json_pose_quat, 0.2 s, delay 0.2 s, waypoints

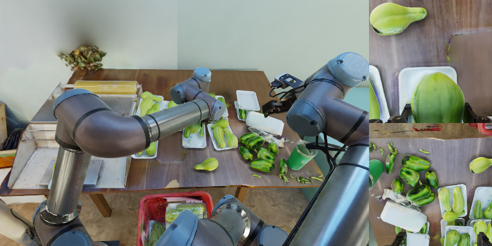R 372 -370 420, 47 0 -88, 3 100 2, 88. L 579 -100 152, 1 4 -100, 9 99 4, 65. Camera -128 -4 898, 69 -4 -72, -3 -100 3
{"right": {"position": [0.372, -0.370, 0.420], "rotation": [0.243, 0.015, 0.970, 0.006], "gripper": 0.088}, "left": {"position": [0.579, -0.100, 0.152], "rotation": [0.002, 0.047, 0.999, 0.022], "gripper": 0.065}}

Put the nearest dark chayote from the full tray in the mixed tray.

{"left": {"position": [0.602, -0.011, 0.272], "rotation": [0.000, -0.057, 0.998, 0.022]}}
